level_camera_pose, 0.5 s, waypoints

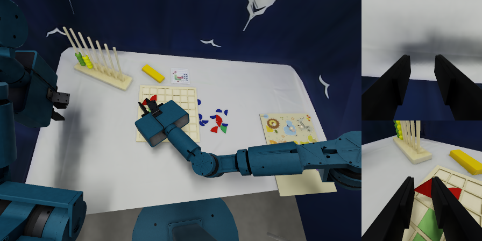R -57 545 273, -55 41 72, 79 1 61, 20. L -280 475 200, -1 100 0, 11 0 -99, 29. Camera 583, 11 92 37, 99 -12 0
R486636318445541572579501561020 L430619300499600500511500401029

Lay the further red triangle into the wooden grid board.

R486639319445541572580501561018
